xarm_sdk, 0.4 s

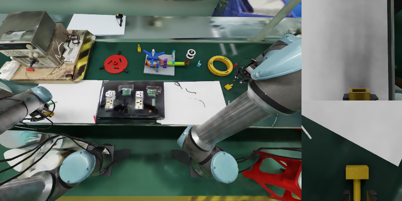R 507 -600 68, -9 14 -99, 86 51 0, 24. L 267 657 43, -1 -1 -100, -100 2 1, 26. Camera 76 1 753, 38 0 -93, 1 -100 0
right.set_servo_cartesian([507.3, -599.5, 68.3, -180.0, -9.7, 120.7])
right.set_gripper_position(235)
left.set_servo_cartesian([267.3, 656.9, 42.6, 179.5, -0.4, -91.3])
left.set_gripper_position(253)

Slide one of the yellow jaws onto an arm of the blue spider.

right.set_servo_cartesian([507.3, -599.5, 68.2, -180.0, -9.7, 120.8])
left.set_servo_cartesian([275.7, 650.9, 47.6, 179.8, -0.2, -90.4])
left.set_gripper_position(4)
